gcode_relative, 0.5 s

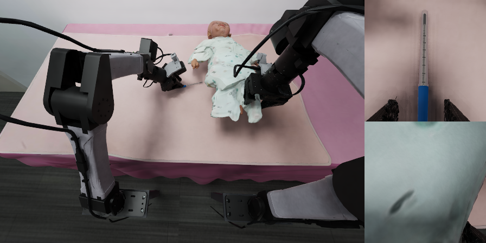R 298 -200 170, -5 11 -99, -8 -99 -10, 56. L 481 39 36, 22 -71 -67, -96 -29 0, 35. Camera 56 6 561, 41 3 -91, 4 -100 -1

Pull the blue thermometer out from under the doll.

T1 G91 G1 X0.0 Y0.0 Z0.0 A0.0 B0.0 C0.0 S16.9
T2 G91 G1 X-1.8 Y2.1 Z0.4 A0.1 B0.4 C-0.2 S0.0
